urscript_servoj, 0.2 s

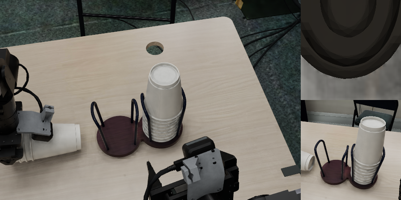R joints 91 82 65 -44 72 59, 156 -13 255, 95 16 -28, 17 -99 1, 94. L joints -4 112 81 -60 -11 85, 357 318 48, 0 19 -98, -100 0 0, 88. Camera -94 82 819, 55 -11 -83, -19 -98 0
servoj([1.5831, 1.4302, 1.1400, -0.7757, 1.2483, 1.0336]) # right
rq_move(0) # right
servoj([-0.0740, 1.9467, 1.4099, -1.0402, -0.1916, 1.4913]) # left
rq_move(17) # left

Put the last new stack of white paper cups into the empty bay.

servoj([-0.0715, 1.9468, 1.4185, -1.0526, -0.1844, 1.4939]) # left
rq_move(24) # left
